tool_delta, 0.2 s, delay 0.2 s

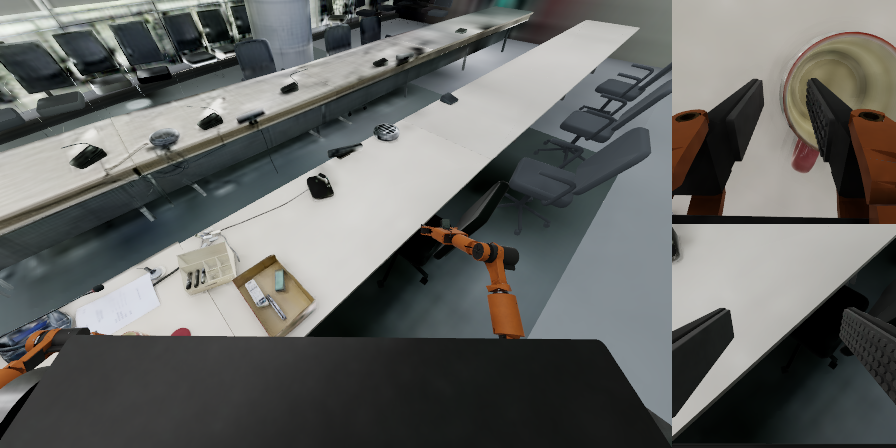R 399 746 564, 0 65 76, 100 3 -2, 73. L -830 953 145, -22 97 9, 79 13 60, 33. Base. Camera 1043, 0 79 61, 100 0 0

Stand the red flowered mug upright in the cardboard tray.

L501501501500500501467 B500500500
